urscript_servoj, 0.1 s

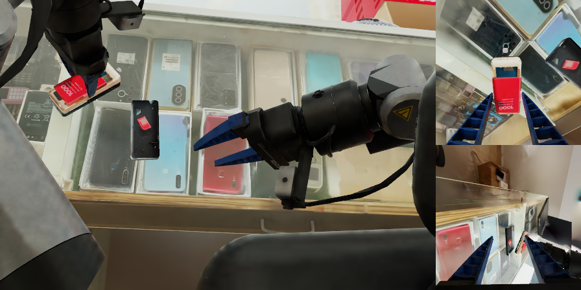R joints -70 -55 73 -113 83 -29 -30, 321 100 73, 0 82 -57, 0 57 82, 59. L joints -95 58 -98 -58 -67 -74 -54, 479 308 37, 0 1 -100, -81 -59 0, 50. Camera -14 188 690, 49 -14 -86, -7 -99 12
servoj([-1.2166, -0.9630, 1.2662, -1.9703, 1.4450, -0.5070, -0.5254]) # right
rq_move(106) # right
servoj([-1.6661, 1.0142, -1.7095, -1.0208, -1.1742, -1.2973, -0.9361]) # left
rq_move(128) # left

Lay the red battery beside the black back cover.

servoj([-1.6649, 1.0142, -1.7088, -1.0190, -1.1728, -1.2973, -0.9361]) # left
rq_move(160) # left
